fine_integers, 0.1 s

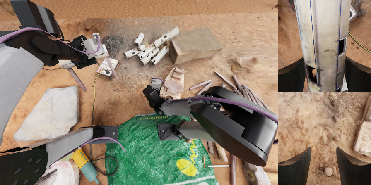R 286 -113 104, 84 -11 -54, -12 -99 1, 44. L 391 268 349, 67 -15 -73, -73 -27 -62, 59. Camera 57 3 671, 36 -3 -93, -4 -100 1
28568,-11271,10354,26932,-1479,14709,4440,39130,26830,34938,-20665,16573,-9468,5936

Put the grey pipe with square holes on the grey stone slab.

28567,-11268,10352,26957,-1460,14692,4520,39546,35650,42847,-20032,12983,-9921,1912
